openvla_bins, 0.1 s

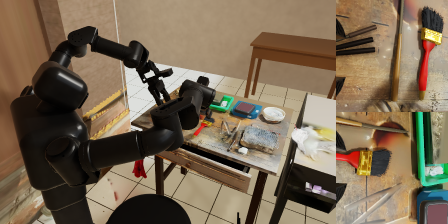R 179 15 1207, 34 33 88, 87 26 -43, 42. L -8 -34 1314, 45 83 32, -41 51 -75, 50. Camera 765, 0 -85 -53

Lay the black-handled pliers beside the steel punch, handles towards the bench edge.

128 128 128 128 128 128 114 136 132 131 129 115 128 137
